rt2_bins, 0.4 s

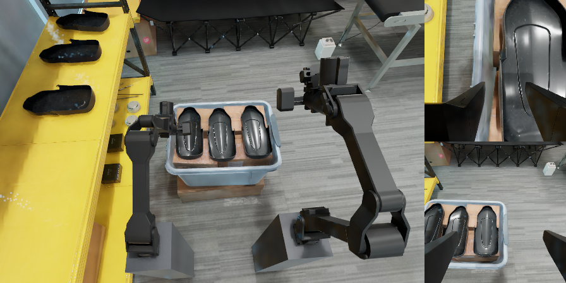R 348 -250 311, 76 -1 -65, 0 -100 1, 86. L 530 203 -107, 47 -3 -88, -3 -100 2, 41. Camera -125 36 860, 52 -1 -86, -7 -100 -3

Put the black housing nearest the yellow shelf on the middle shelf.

0 128 128 128 128 128 128 0 131 128 124 128 128 128 129
